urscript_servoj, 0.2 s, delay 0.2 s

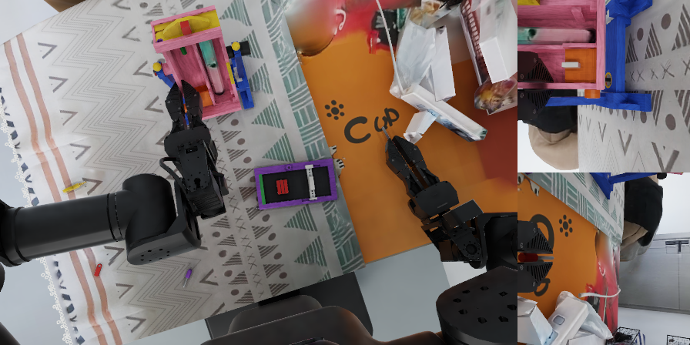R joints -18 -86 114 -107 -22 -67 -63, 233 -367 52, 93 14 -34, 14 -99 -1, 10. L joints -80 35 -109 -126 -84 14 -89, 466 34 139, 87 -4 -49, 5 100 0, 7. Camera 271 -55 808, -1 -1 -100, -31 -95 1
servoj([-0.3209, -1.4952, 1.9831, -1.8680, -0.3912, -1.1616, -1.0955]) # right
rq_move(231) # right
servoj([-1.4032, 0.6074, -1.9091, -2.1985, -1.4744, 0.2447, -1.5503]) # left
rq_move(238) # left

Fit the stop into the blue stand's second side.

servoj([-0.4047, -1.5725, 1.9430, -1.9037, -0.6048, -1.0883, -0.6515]) # right
rq_move(255) # right
rq_move(255) # left
